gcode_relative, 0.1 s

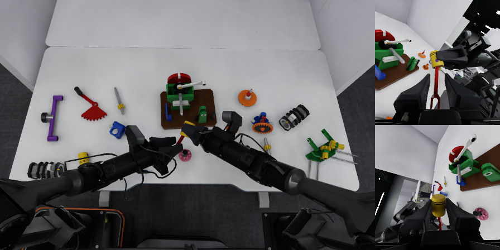R 256 -12 207, 56 76 -33, 15 -49 -86, 31. L 217 30 188, 46 -87 -20, -69 -49 53, 33. Camera -1 3 849, 39 -1 -92, 1 -100 2

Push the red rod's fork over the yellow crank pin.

T1 G91 G1 X0.0 Y0.0 Z0.0 A0.0 B0.0 C0.0 S0.0
T2 G91 G1 X0.5 Y-1.6 Z-0.7 A-0.2 B-0.3 C-0.2 S32.2
